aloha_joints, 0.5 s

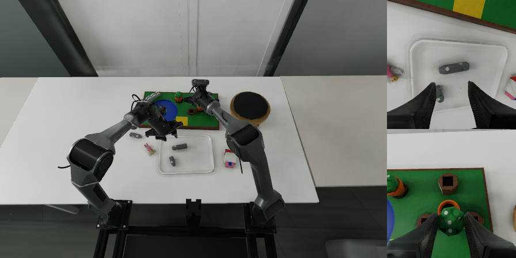R joints 34 128 -108 -26 51 50, 502 -64 115, 56 -6 -83, -9 -100 2, 38. L joints -27 100 -71 -18 57 -30, 304 81 114, 5 -27 -96, 15 -95 28, 45. Camera -137 -21 907, 52 0 -86, 0 -100 0
[-0.473, 1.743, -1.242, -0.309, 0.988, -0.531, 0.45, 0.593, 2.230, -1.884, -0.450, 0.883, 0.877, 0.38]

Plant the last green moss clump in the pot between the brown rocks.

[-0.658, 1.736, -1.146, -0.091, 0.990, -0.991, 0.44, 0.560, 2.286, -1.982, -0.334, 0.897, 0.724, 0.22]
